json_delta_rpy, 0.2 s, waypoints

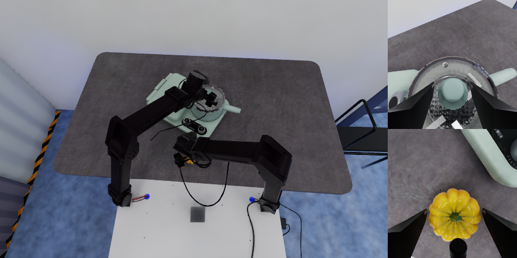R 202 19 41, 33 14 -93, 43 -90 2, 88. L 448 -46 180, 60 -47 -64, -62 -79 0, 55. Camera -124 -12 920, 46 3 -89, 3 -100 -1

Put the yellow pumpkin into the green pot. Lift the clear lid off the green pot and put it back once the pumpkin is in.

{"right": {"position": {"x": -1.8, "y": 0.5, "z": -1.8}, "rotation": {"roll": 0.2, "pitch": 0.6, "yaw": 0.6}}, "left": {"position": {"x": -0.1, "y": 0.1, "z": -0.3}, "rotation": {"roll": 0.1, "pitch": 0.1, "yaw": 0.0}}}
